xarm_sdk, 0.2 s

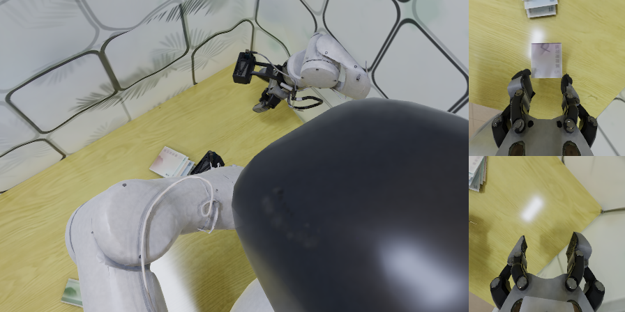R 509 -250 97, 38 34 -86, 67 -74 0, 83. L 330 -54 94, 36 13 -92, 36 -93 1, 55. Camera 114 87 1049, 29 -19 -94, -55 -84 0
right.set_servo_cartesian([509.0, -249.7, 96.6, 179.7, -30.4, 42.1])
right.set_gripper_position(587)
left.set_servo_cartesian([329.6, -53.6, 94.4, 179.5, -22.5, 21.4])
left.set_gripper_position(386)

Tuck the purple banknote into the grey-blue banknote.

right.set_servo_cartesian([508.8, -249.7, 96.5, 179.8, -30.4, 42.1])
right.set_gripper_position(591)
left.set_servo_cartesian([340.4, -51.3, 84.6, 179.5, -22.4, 23.8])
left.set_gripper_position(355)
